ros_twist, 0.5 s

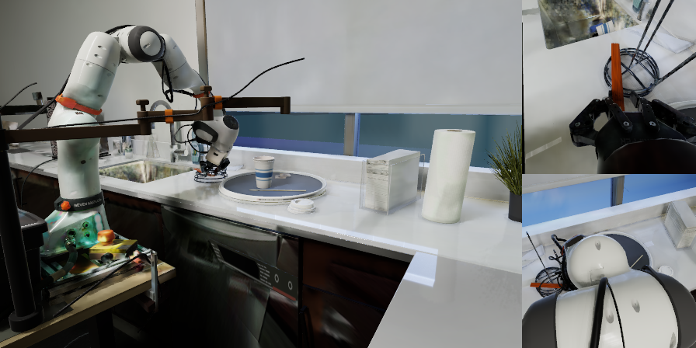R 597 95 48, 21 65 -73, 95 -32 -1, 43. Camera -407 -1067 395, 74 63 -23, 65 -76 -2

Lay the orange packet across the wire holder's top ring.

twist: {linear: {x: -0.001, y: 0.000, z: 0.000}, angular: {x: 0.00, y: 0.00, z: 0.00}}
gripper: {position: 0.042}
